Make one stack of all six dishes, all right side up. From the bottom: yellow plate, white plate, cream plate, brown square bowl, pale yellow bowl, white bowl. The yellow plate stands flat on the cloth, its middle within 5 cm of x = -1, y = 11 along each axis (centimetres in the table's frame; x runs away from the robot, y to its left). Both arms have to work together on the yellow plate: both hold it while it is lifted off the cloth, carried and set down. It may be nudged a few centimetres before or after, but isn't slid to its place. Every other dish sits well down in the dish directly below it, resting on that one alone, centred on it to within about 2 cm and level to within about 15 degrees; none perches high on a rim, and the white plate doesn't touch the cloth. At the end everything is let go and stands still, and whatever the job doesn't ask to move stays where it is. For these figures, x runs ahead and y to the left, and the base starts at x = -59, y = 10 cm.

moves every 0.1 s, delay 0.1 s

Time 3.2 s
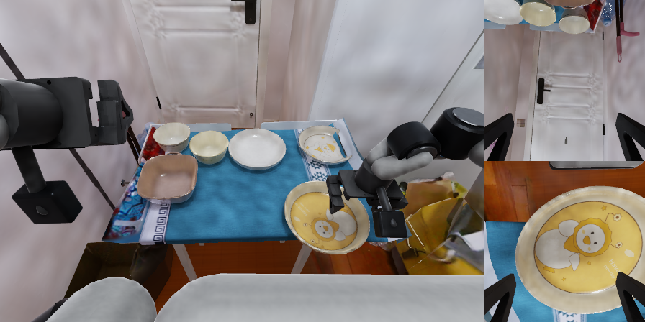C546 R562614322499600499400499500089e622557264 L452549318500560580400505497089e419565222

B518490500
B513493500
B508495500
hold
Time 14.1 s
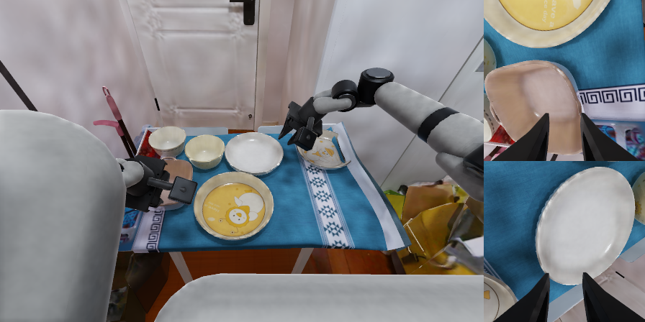C546 R527615380453588509414452520029e584557302 L452612331510593535481536409027e409516252

R506498503 L483490502496480503500
R505498503 L488493500496485502500
R504498503 L493498498497492501500
R503499501 L496500498498497501500
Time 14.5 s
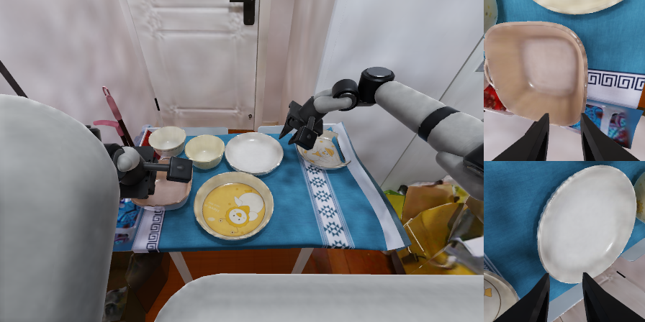C546 R528615381454588510414453520029e584557303 L447608333499594533503533406027e410516252

R502500500 L496500497
L496500497
L496500497
L496502497
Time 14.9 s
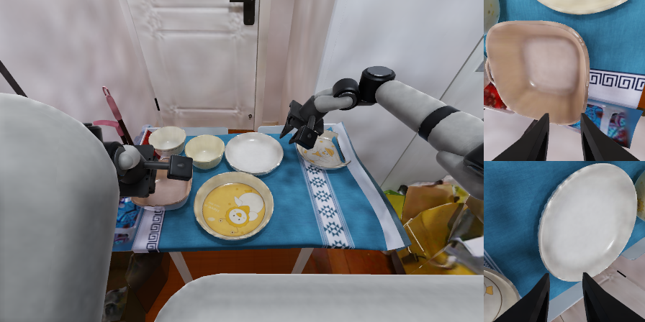C546 R528614381454588510414453520029e584557303 L447608333499594533504533406027e410517252

L497501498
L498501498
L498500499
hold
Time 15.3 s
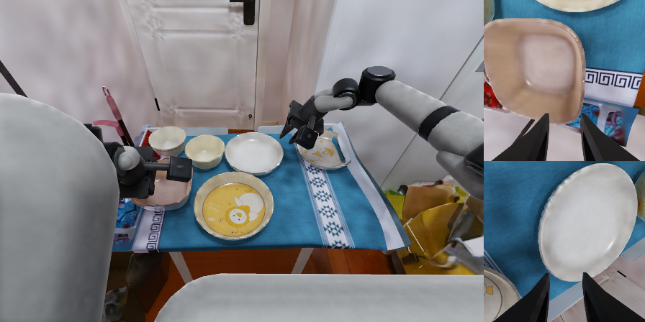C546 R529614381454588510414453520029e584557303 L446608332498595531505531405027e410517252

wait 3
R501511500
R501522500
R499536500
R495547497
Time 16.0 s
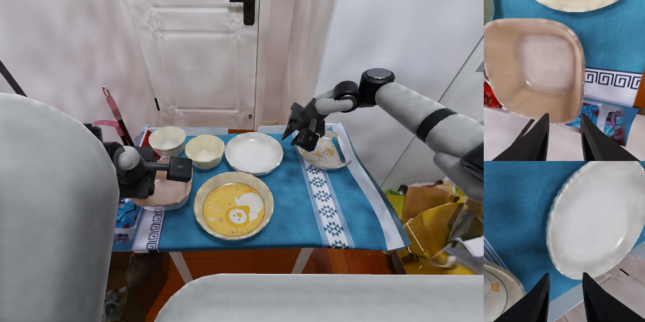C546 R531619382456589512413455520029e583558303 L446608332498595531505531405027e410517252

R490540497
R485528498
R487511500
R492502500
